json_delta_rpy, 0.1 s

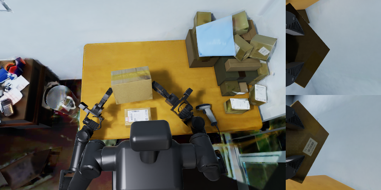R 421 -60 233, 68 72 13, 19 0 -98, 60. L 401 191 229, 74 -61 29, -39 -4 92, 60. Camera -11 29 1258, 34 -2 -94, -5 -100 1

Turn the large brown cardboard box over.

{"right": {"position": {"x": -0.2, "y": 1.6, "z": 0.7}, "rotation": {"roll": -1.0, "pitch": -7.8, "yaw": 3.2}}, "left": {"position": {"x": 0.8, "y": 1.3, "z": 0.9}, "rotation": {"roll": 2.3, "pitch": -7.5, "yaw": -2.4}}}
